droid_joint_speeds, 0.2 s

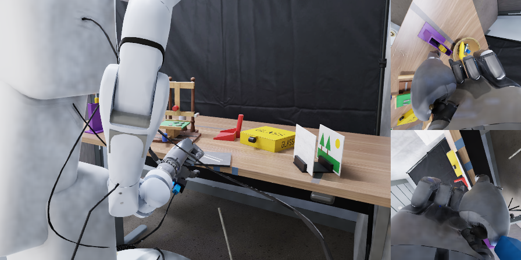R joints -101 -20 -33 -85 -103 -64 -52, 231 -181 11, 83 -33 -46, -54 -21 -82, 43, tips -49 -140 237, -46 -190 237, -20 -146 137, 1 -147 132, 19 -153 122. L joints 96 56 -43 -122 41 -21 -47, 409 452 187, 0 22 -97, 100 -2 0, 35, tips -36 148 233, -35 191 234, -8 146 136, 12 148 131, 31 154 121. Camera -554 -615 336, 85 48 -23, 50 -87 1

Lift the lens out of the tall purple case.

[0.09, -0.01, 0.00, 0.02, -0.02, 0.05, 0.09, 0.55, 0.000, 0.000, 0.000, 0.000, 0.000, 0.000, 0.000, 0.000, 0.000, 0.000, 0.000, 0.000, 0.000, 0.000, 0.000, 0.04, -0.08, 0.07, 0.08, 0.16, -0.06, 0.17, 0.61, 0.000, 0.000, 0.000, 0.000, 0.000, 0.000, 0.000, 0.000, 0.000, 0.000, 0.000, 0.000, 0.000, 0.000, 0.000]
